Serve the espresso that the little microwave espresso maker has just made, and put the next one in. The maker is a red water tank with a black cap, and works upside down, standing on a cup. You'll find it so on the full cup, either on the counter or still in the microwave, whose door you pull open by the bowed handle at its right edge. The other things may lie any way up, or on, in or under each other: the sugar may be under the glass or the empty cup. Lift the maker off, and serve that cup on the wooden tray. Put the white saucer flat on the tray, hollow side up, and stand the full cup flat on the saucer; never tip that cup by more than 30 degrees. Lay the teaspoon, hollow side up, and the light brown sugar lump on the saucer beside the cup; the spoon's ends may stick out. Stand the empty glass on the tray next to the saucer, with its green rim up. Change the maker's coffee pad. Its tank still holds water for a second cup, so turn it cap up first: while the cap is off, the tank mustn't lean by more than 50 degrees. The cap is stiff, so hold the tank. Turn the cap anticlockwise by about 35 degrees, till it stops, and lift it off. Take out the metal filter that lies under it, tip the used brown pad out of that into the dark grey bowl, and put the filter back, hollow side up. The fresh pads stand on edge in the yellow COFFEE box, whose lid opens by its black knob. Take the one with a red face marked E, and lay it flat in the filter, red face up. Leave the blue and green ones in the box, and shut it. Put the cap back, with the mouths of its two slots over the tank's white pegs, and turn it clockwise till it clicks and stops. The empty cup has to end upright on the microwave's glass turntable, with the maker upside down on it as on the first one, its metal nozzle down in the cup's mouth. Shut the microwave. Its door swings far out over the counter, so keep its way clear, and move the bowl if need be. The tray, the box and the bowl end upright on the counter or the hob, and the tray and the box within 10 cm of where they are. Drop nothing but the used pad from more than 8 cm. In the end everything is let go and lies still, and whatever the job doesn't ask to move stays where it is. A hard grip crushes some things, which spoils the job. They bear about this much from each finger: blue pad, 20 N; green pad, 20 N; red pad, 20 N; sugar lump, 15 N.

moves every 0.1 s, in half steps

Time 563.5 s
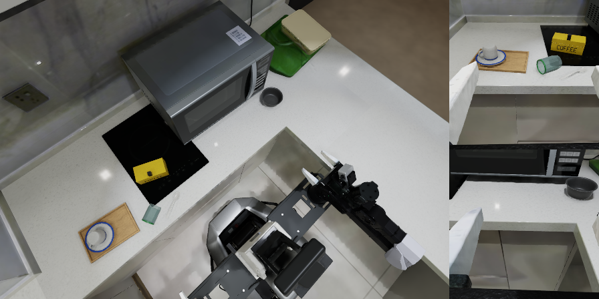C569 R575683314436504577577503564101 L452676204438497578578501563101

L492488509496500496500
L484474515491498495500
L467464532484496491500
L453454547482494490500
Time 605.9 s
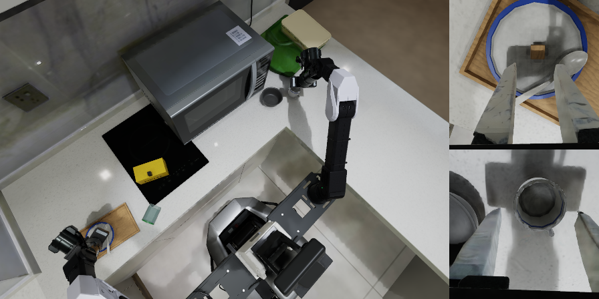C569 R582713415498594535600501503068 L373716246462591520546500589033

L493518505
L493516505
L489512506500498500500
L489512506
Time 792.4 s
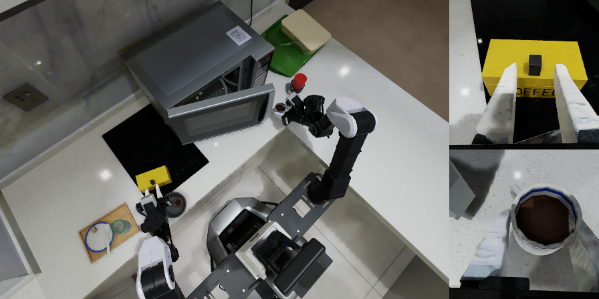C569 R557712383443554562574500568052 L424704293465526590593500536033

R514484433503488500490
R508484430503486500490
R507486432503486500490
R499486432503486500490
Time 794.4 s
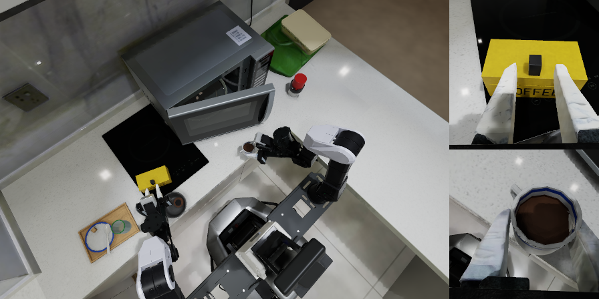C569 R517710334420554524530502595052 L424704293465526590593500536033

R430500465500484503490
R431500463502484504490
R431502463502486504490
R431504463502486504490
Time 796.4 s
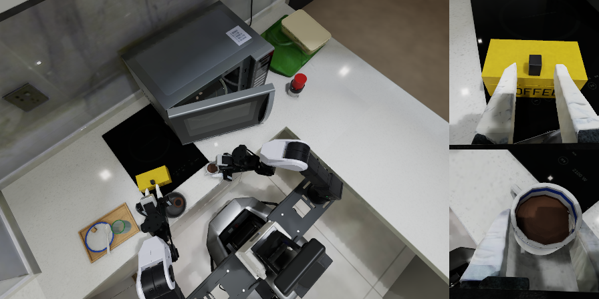C569 R480721315413549501502501600052 L424704293465526590593500536033

R500508500
R501506499
hold
hold
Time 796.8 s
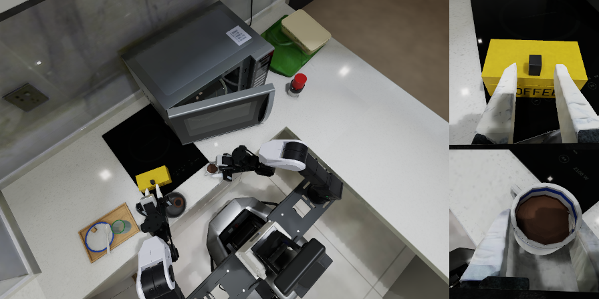C569 R480722315413549501502501600052 L424704293465526590593500536033

hold
R501500499501498499518
R501500499501498499518
R500500500499500499515
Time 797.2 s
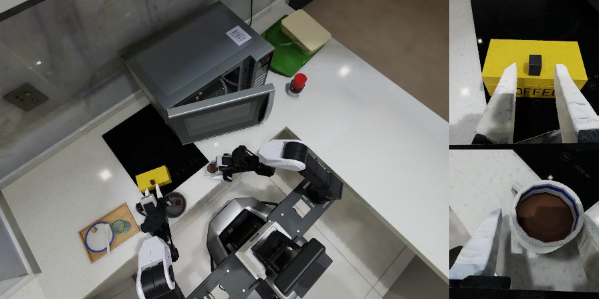C569 R480722315413549501501501600068 L424704293465526590593500536033

hold
hold
hold
hold
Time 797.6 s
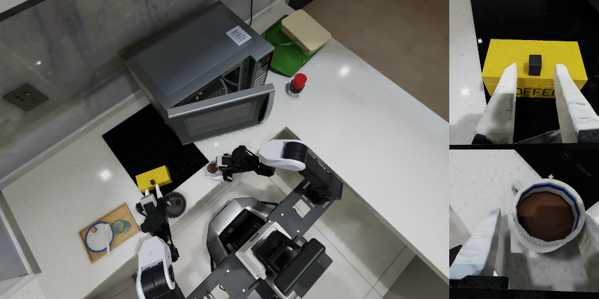C569 R480723315413550501501501600069 L424704293465526590593500536033

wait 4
R518482500 L523504504497506500500
R535464499 L545506510493512499500
R550446501 L567510514489518498513
R553434509 L576504517490520499513
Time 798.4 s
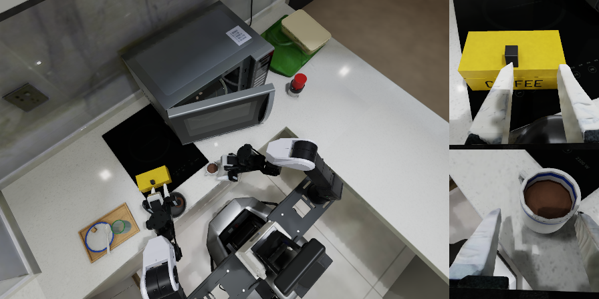C569 R487718314414551499500502600069 L432706294472532591596501529042

R555432511 L577504515490520499507
R557436521503504505500 L579506514489520498513
R559442530502506507500 L580506515489522498513
R562448536502508504500 L580504515490522499507
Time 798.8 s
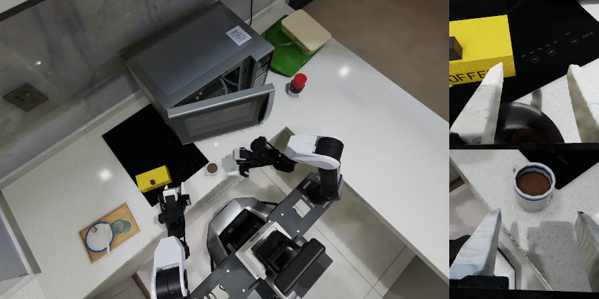C569 R498709317414550500502502600069 L447709296484540590599502516057

R540464524500506503500 L550498512494514500500
R538464526502506504507 L553500512494514500518
R550464534502506504507 L565502514492516501518
R562462541502508504500 L579504516490520499510
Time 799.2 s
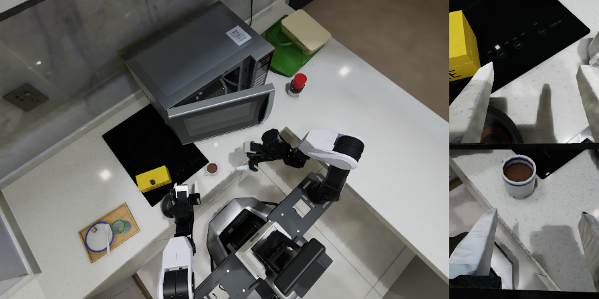C569 R506703322413549502504502600075 L458711298494546588600502506074

R540468530502508504500 L552498514496514499500
R542470531502508504500 L551502515494516500500
R552468535502506504500 L562508517492518501500
R562464544503510505500 L578508521490522499500
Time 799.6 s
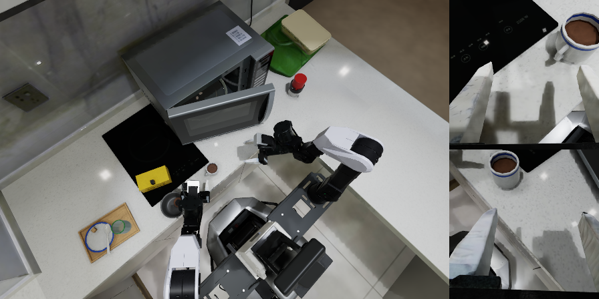C569 R515698328412548505507502600075 L469712301503552586600502495075

R542472531504510504500 L553502515493516499500
R542472531504510504508 L540508524496514499500
R553472534502508504508 L540520533493516499500
R562466544502512507500 L548530540490518499500
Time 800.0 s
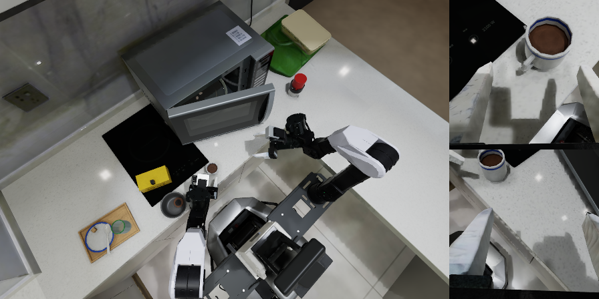C569 R524694334412546508511502599082 L478715306513556582599500484075

R540472536503510505500 L533520526492512501500
R540472536504510504507 L515506513
R549470538503508505507 L504498504
R560466547505512507500 L503496503
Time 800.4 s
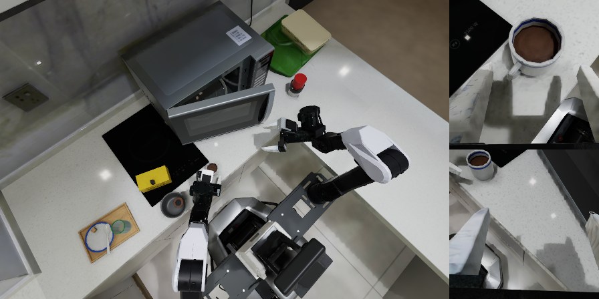C569 R533689340410543513515501599089 L480717308515558580598500481075

R540476536504510504500 L503498503
R539478537503510505500 L504498501
R547474544503510505500
R557470556503514505500
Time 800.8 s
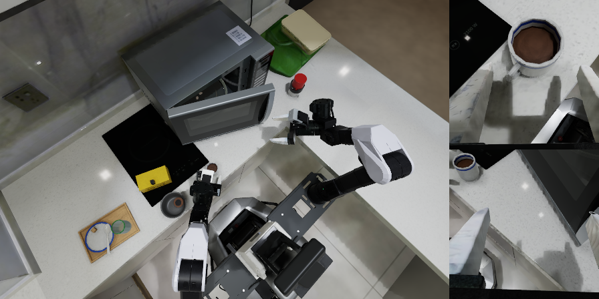C569 R541684347410539518519500598089 L481717308516558580598500481075

R538478539502510504500
R534482543502508504500
R534482546502504507500
R537480554500508506500
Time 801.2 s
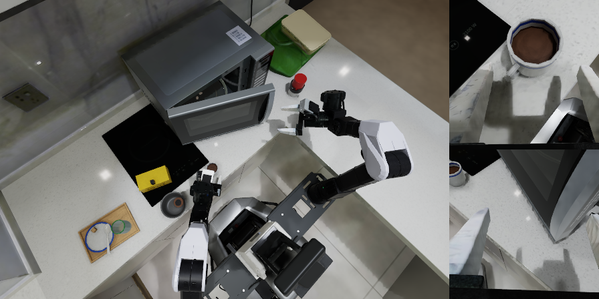C569 R548678355409534522523498597089 L481717308516558580598500481075

R533490545497508503500
R519496527
R506500524
R497500524499500501500
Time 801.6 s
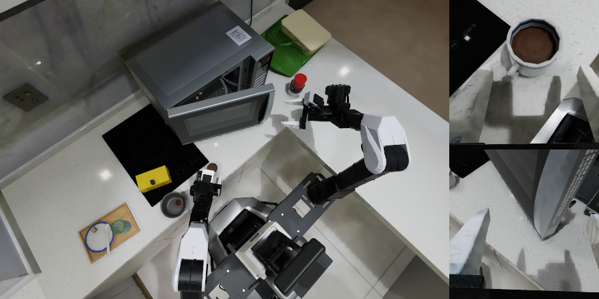C569 R551677360409533524525499597089 L481717308516558580598500480075

R496500526
R496504523499498501500
R496504520
R497504519499500501500
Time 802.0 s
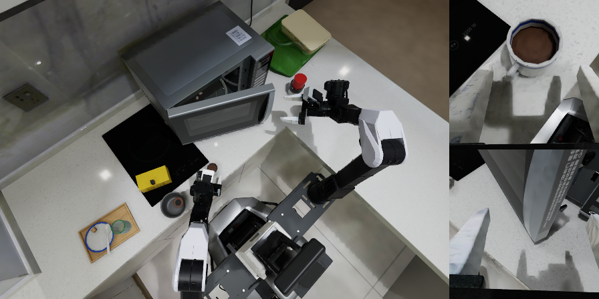C569 R550676365408532524525499597089 L481717308516558580598500480075

R497502516
R497502516499498501500
R498502514
R499504507
